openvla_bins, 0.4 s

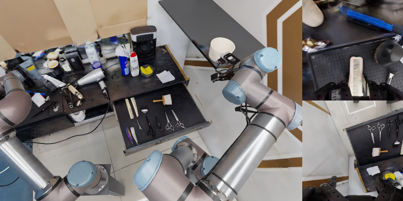R 350 -101 812, -3 8 100, -100 1 -3, 87. L -974 41 1174, 1 56 83, 99 -11 6, 32. Camera 1035, 1 -54 -84

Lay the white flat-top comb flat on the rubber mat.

128 128 128 128 128 128 255 128 124 120 129 128 127 134
